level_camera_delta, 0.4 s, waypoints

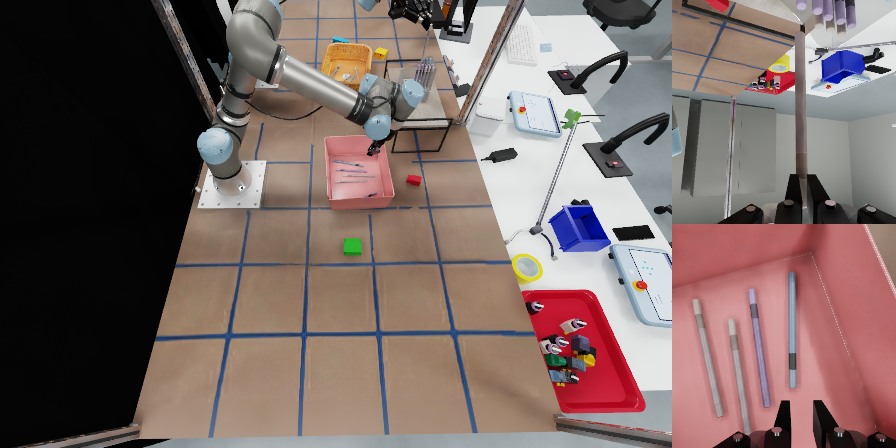R 135 881 832, -33 94 8, 24 0 97, 17. L 324 548 1113, 47 35 -81, 87 0 50, 7. Camera 979, -1 87 49, 100 1 0

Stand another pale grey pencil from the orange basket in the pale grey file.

R499505498500500500501 L504499491500500499494
